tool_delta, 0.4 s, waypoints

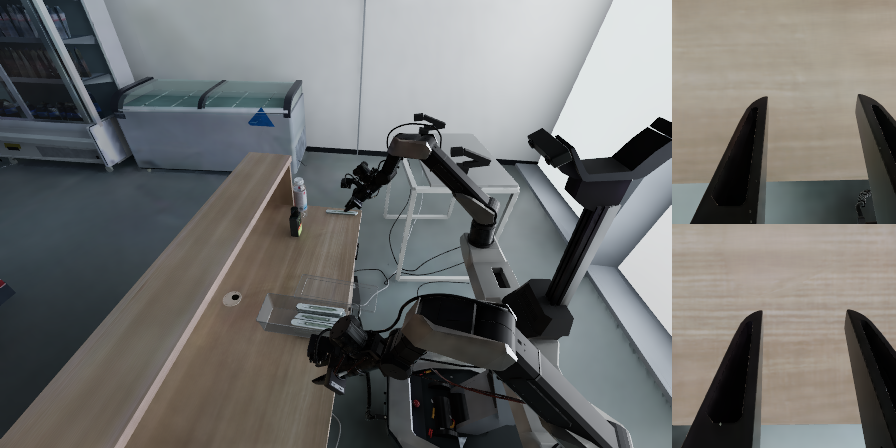R 47 762 1065, -65 76 8, 15 3 99, 30. L -42 728 340, -70 70 12, 17 0 99, 33. Camera 864, 0 62 78, 100 0 0

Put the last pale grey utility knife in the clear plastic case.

R495569508499500500505 L500500500500500500501
